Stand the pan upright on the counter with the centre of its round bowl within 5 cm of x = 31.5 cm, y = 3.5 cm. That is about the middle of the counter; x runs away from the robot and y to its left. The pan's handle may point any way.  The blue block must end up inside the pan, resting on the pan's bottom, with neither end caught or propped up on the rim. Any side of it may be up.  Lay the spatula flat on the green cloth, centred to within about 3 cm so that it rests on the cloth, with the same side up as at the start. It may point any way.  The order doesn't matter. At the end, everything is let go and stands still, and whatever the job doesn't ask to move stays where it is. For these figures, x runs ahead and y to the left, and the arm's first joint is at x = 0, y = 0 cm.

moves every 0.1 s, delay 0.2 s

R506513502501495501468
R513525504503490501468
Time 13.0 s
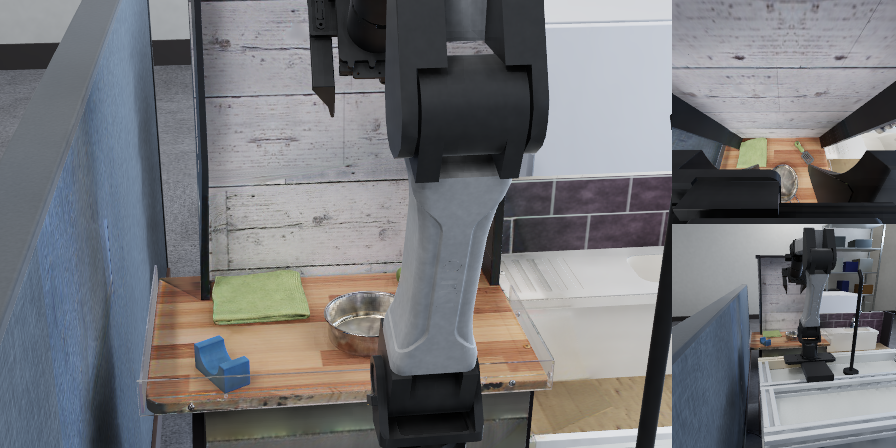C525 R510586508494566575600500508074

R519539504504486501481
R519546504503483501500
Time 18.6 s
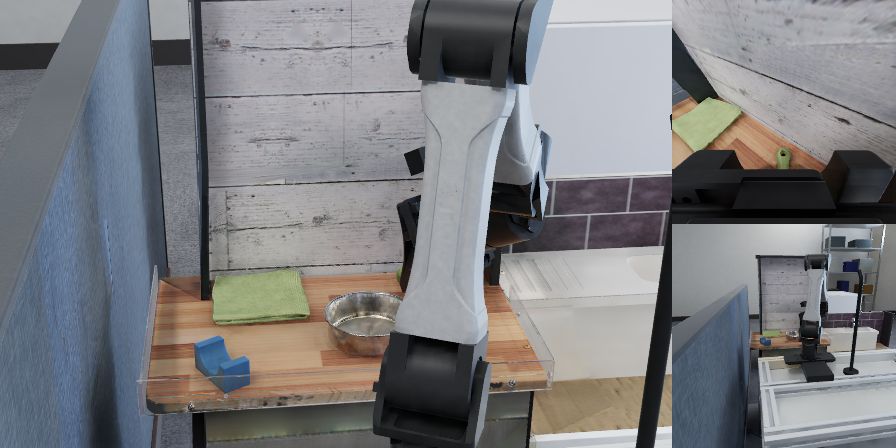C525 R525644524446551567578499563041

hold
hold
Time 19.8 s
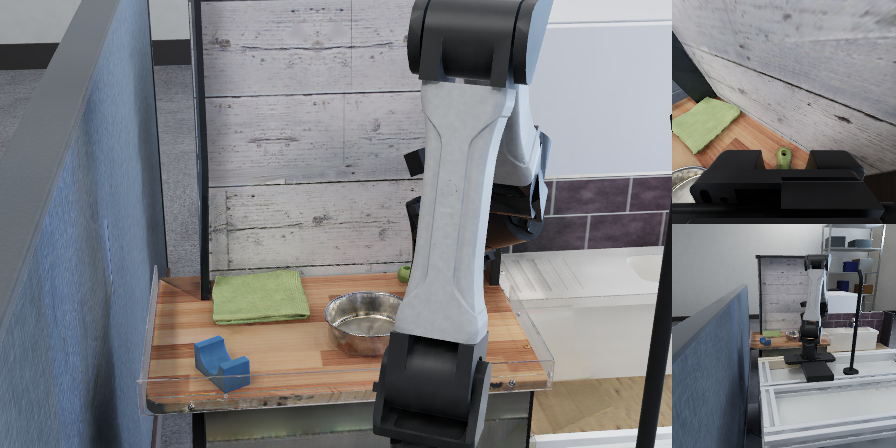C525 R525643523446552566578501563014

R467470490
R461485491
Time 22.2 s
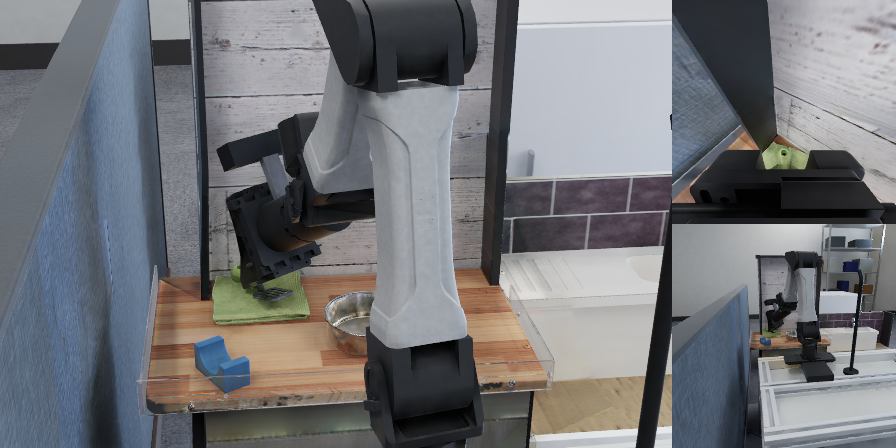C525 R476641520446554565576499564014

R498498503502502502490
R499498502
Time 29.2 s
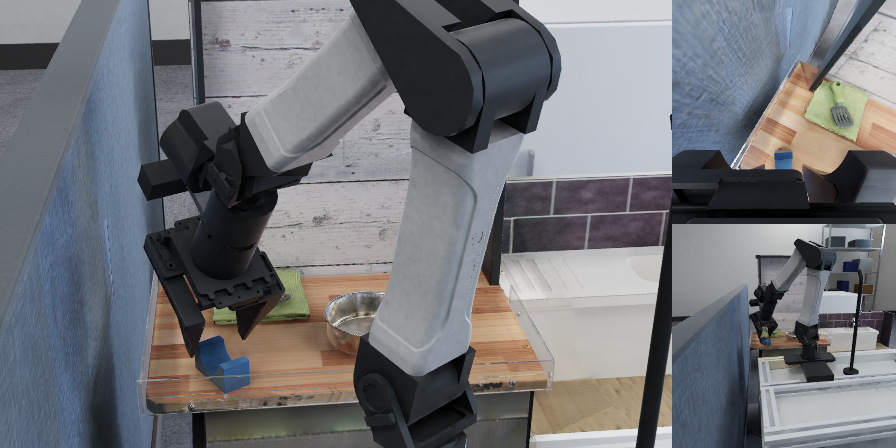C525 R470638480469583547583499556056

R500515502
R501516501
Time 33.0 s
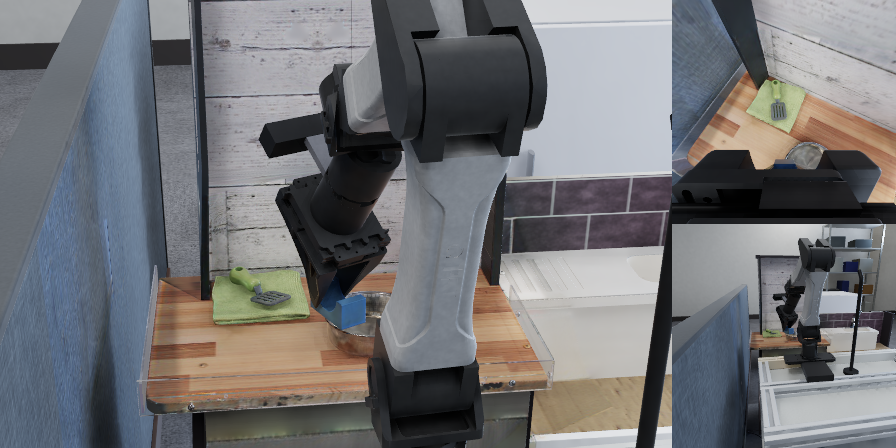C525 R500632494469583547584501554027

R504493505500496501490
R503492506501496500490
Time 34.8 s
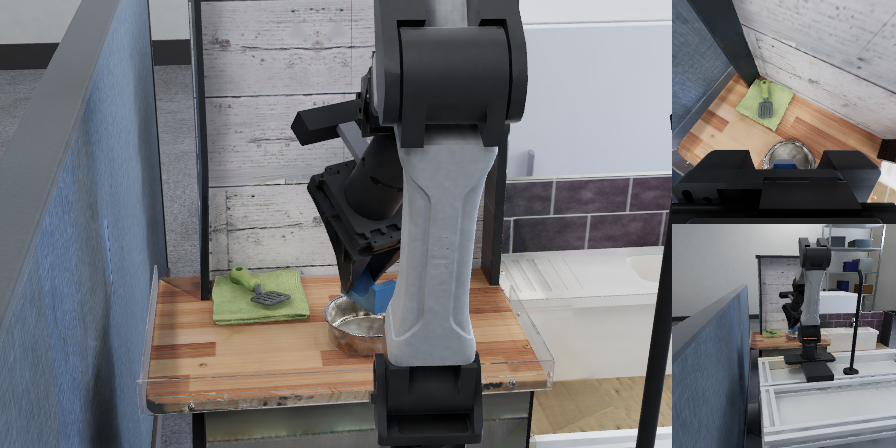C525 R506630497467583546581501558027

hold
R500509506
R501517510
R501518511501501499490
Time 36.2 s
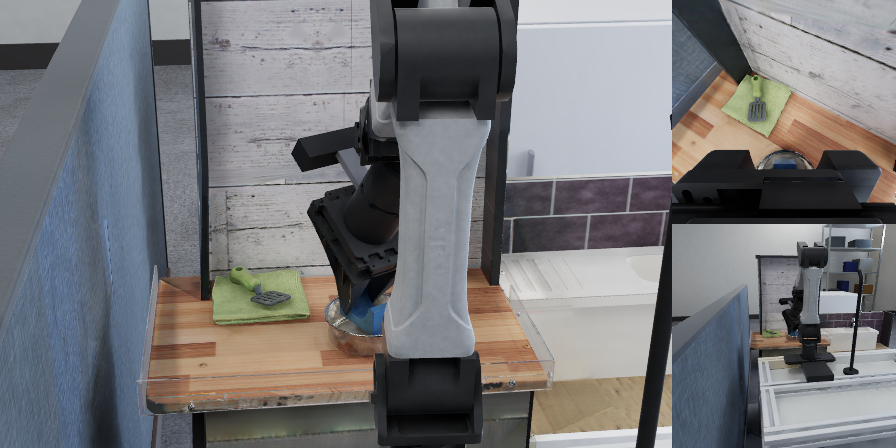C525 R506640501467583545581501558027

R502509498
R502506498
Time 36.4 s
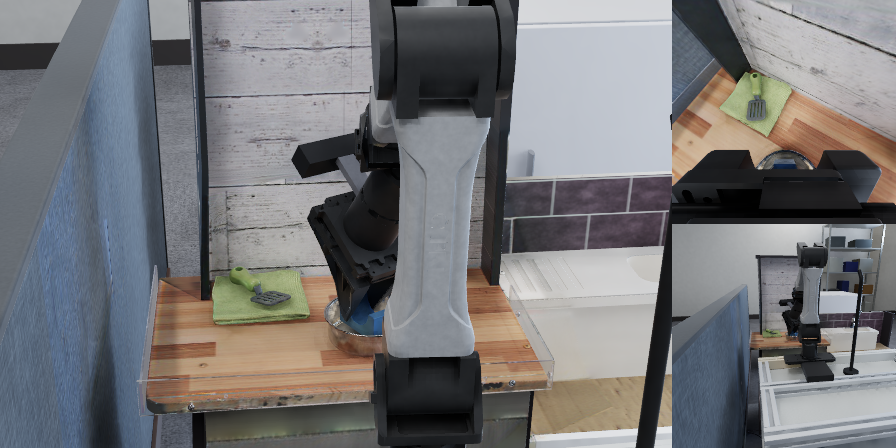C525 R506641500467583545581502558027

R502506497
R502507496
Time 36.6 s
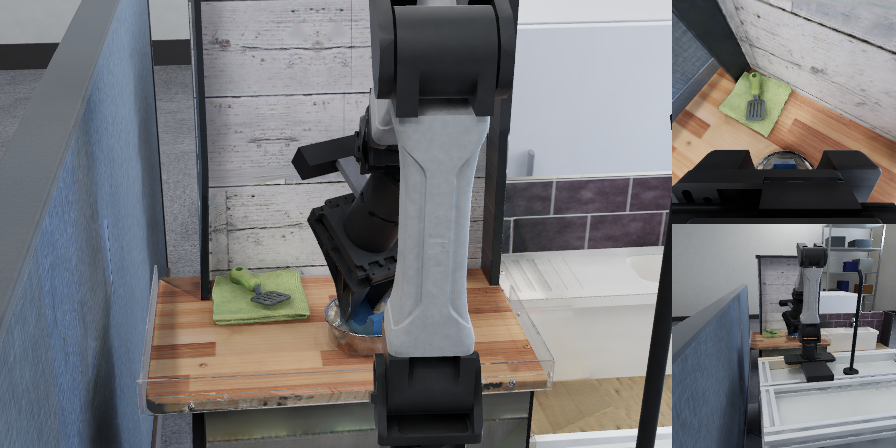C525 R506641501467583545581501558027

R502507496
R502505497
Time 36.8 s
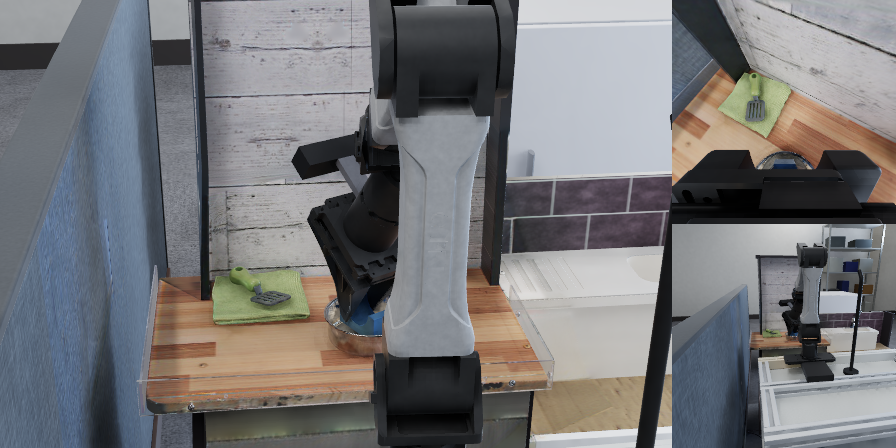C525 R506641501467582546581501558027

R501502499
hold
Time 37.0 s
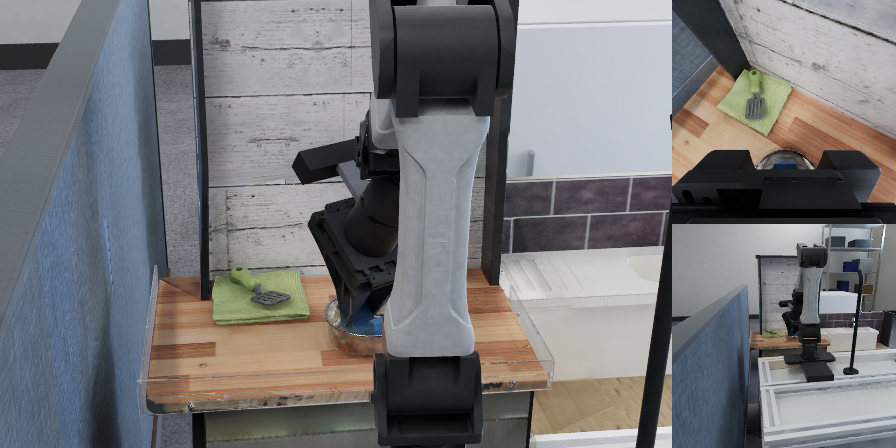C525 R506643500467583545582501558027

hold
R500500500500500500517
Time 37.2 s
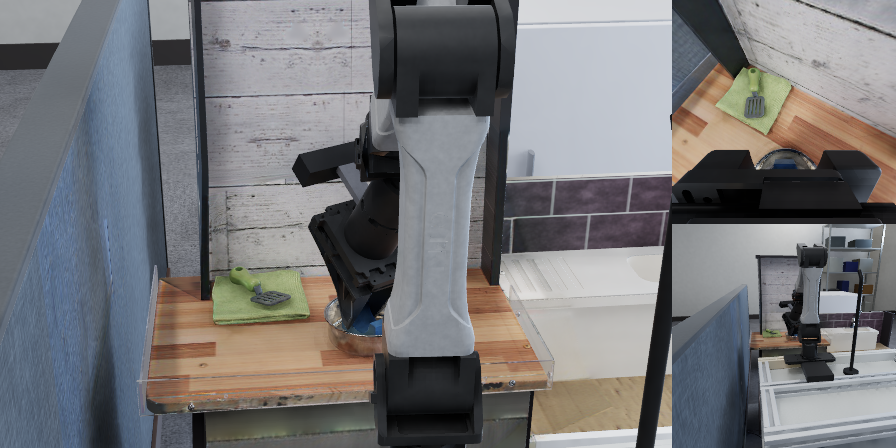C525 R507643500468583546582500558027

R500500499500500500517
R500500499500500500516
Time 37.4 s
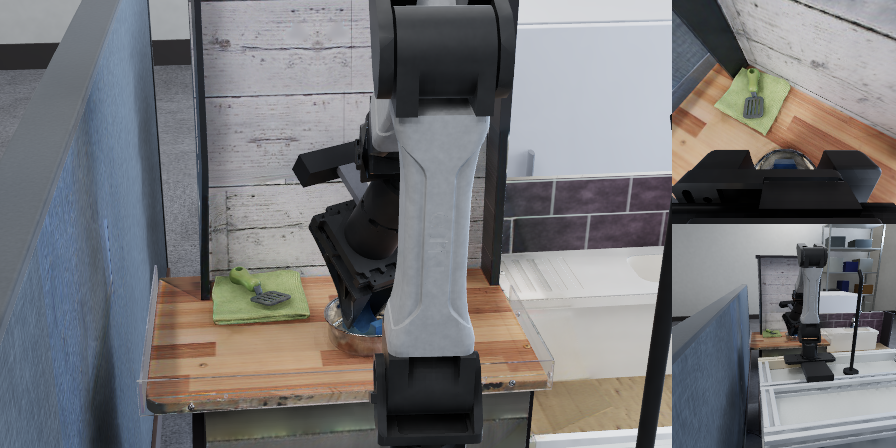C525 R507643500468583546582500557027

hold
hold
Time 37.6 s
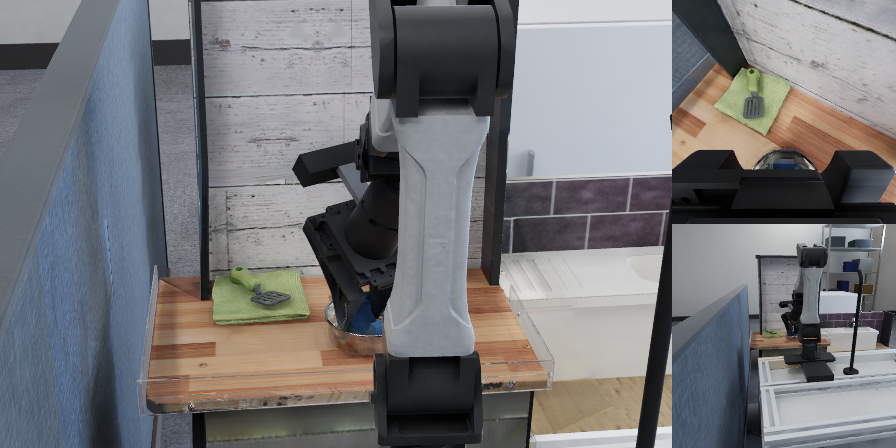C525 R507643500468583546582500557044

hold
hold
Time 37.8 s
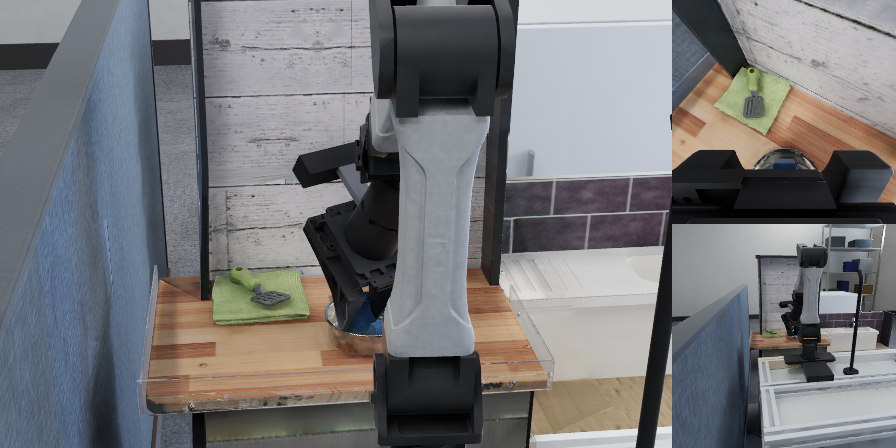C525 R507643500468583546582500557041

hold
R500487499
R501475499
R501461493
R501450490
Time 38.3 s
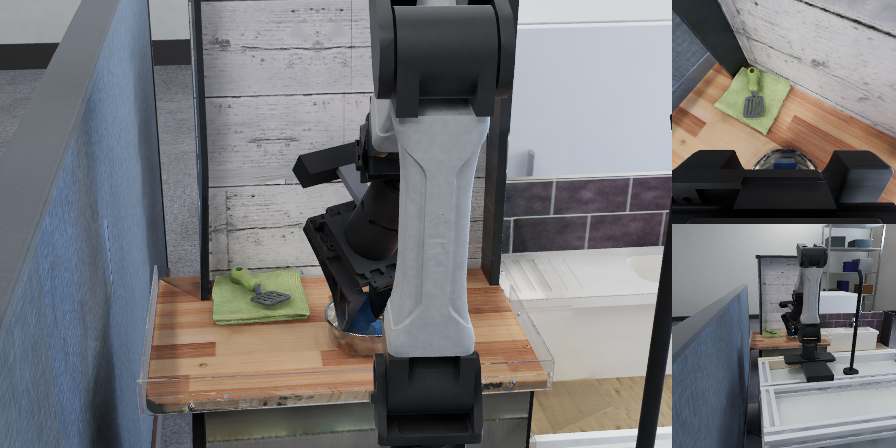C525 R507642499468583545582500557041

R501452482
R502460473
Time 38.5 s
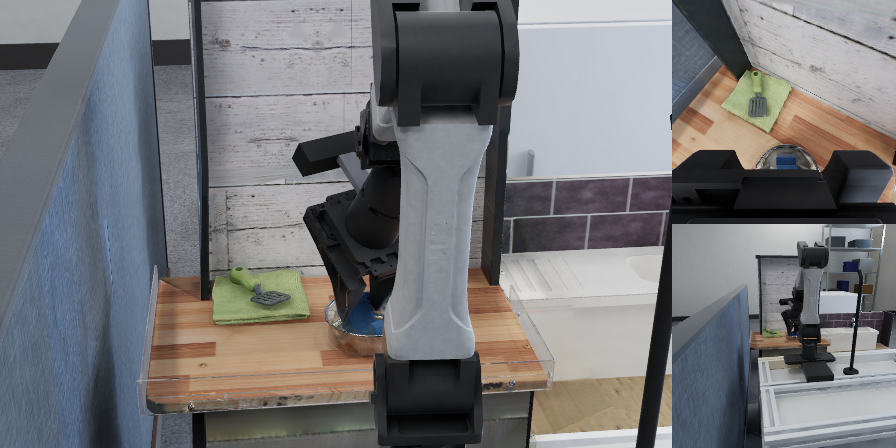C525 R507635499468582547582499557041

R502472469496500500500
R502478469495500500500
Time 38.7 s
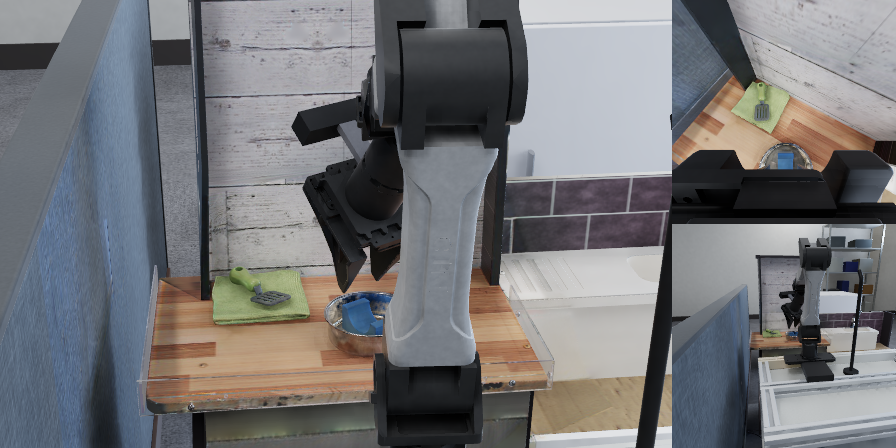C525 R507627497468581550582497557041

R501485479495500500500
R501489488496500500500
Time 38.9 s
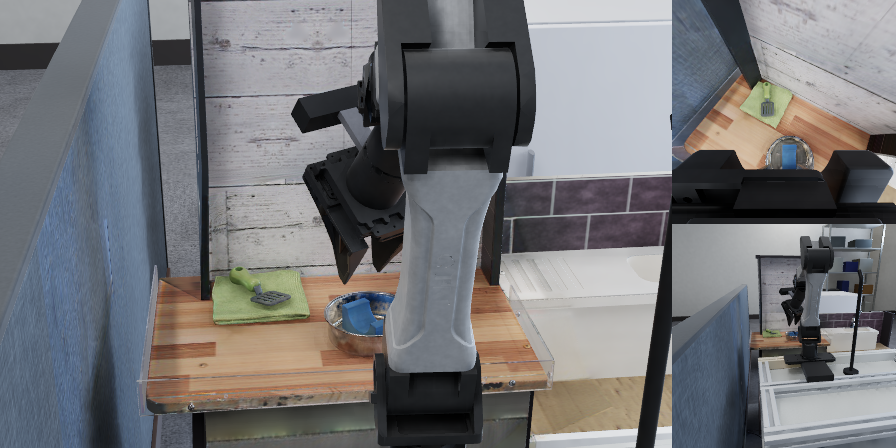C525 R507624492468581548582498557041

R500493495
R500493498
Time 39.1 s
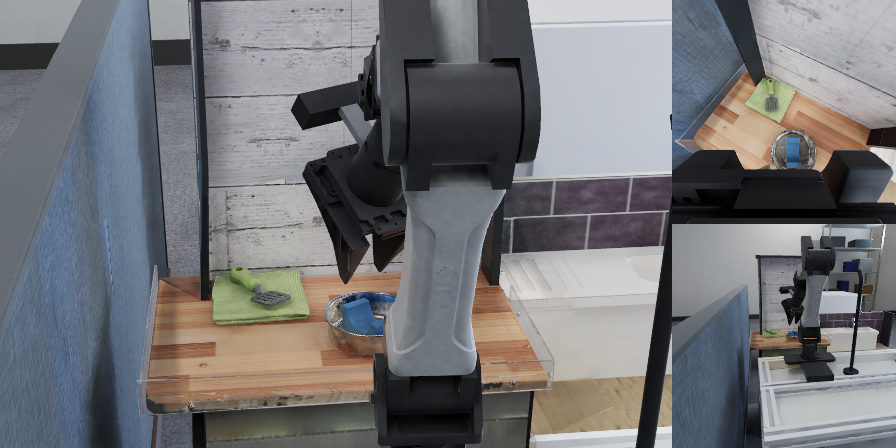C525 R507623490468582547582499557041

R500493499
R500492501
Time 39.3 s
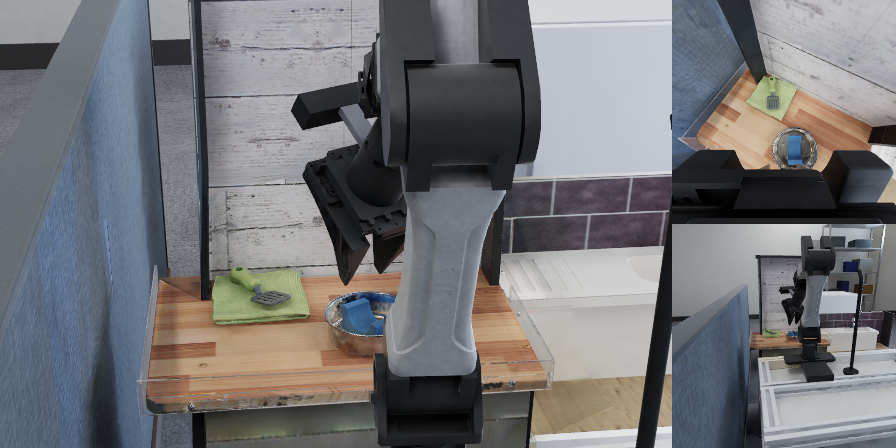C525 R507623489468583546582500557041

R500493502
R500496501
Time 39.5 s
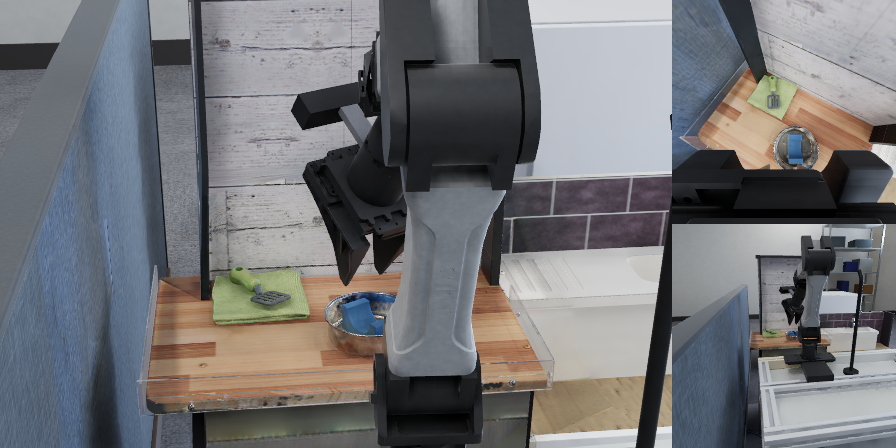C525 R507622489468583545582500557041

hold
hold
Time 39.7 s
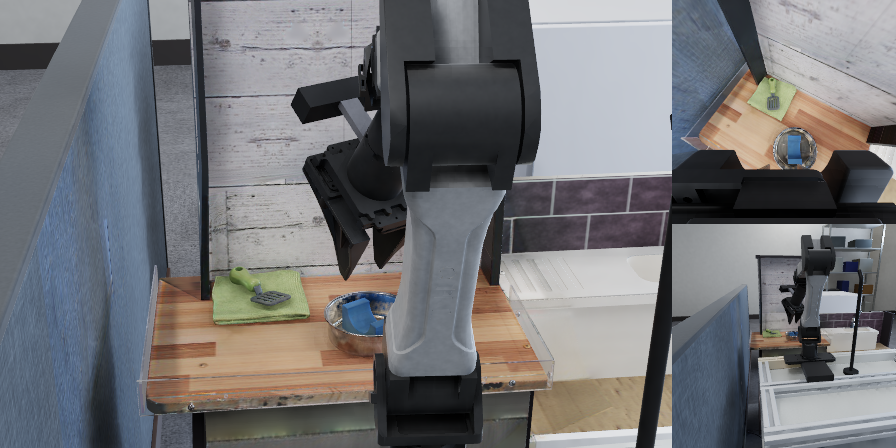C525 R507621489468583546582500557041

hold
hold
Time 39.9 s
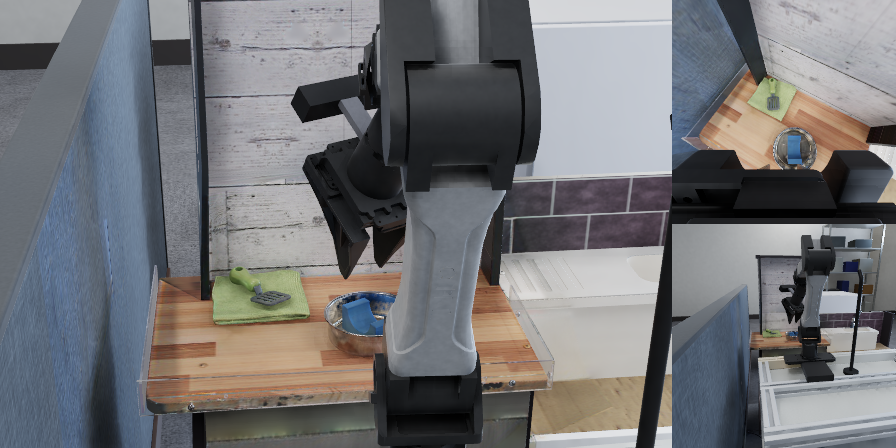C525 R507621489468583545582500557041

hold
hold
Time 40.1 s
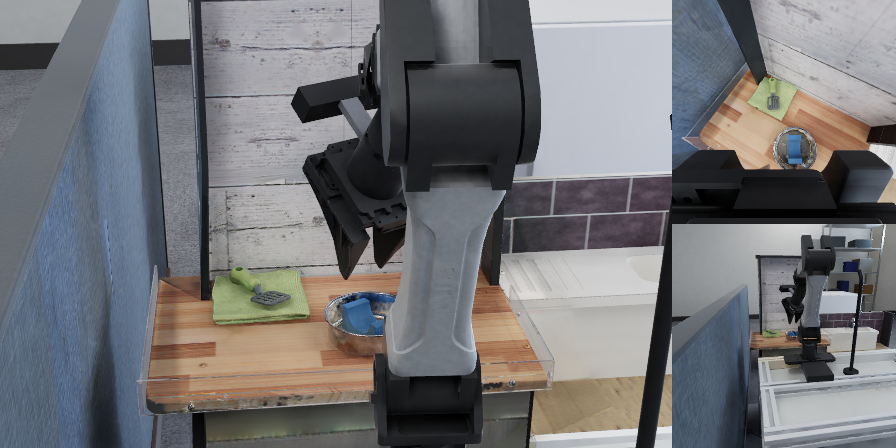C525 R507621489468583545582500557041

hold
hold
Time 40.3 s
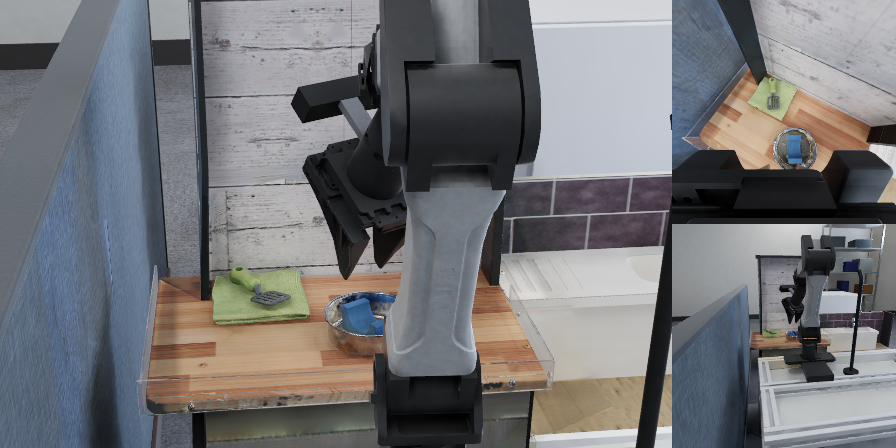C525 R507621489468583545582500557041

hold
hold
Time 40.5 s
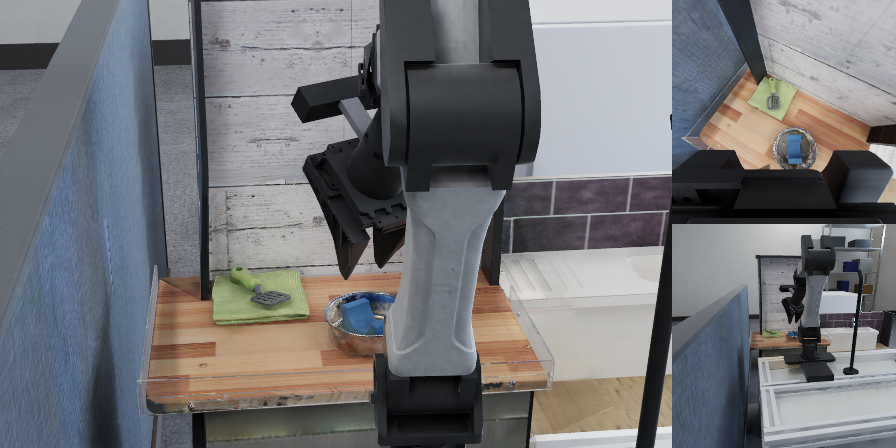C525 R507621489468583545582500557041

hold
hold
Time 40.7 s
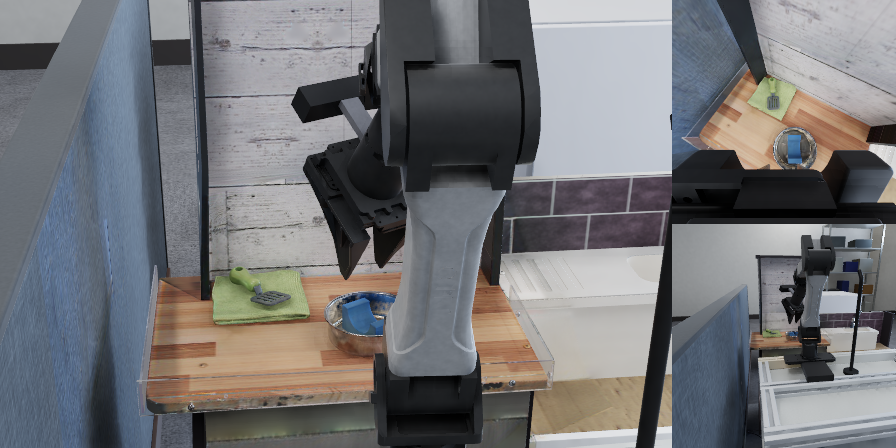C525 R507621489468583545582500557041

hold
hold
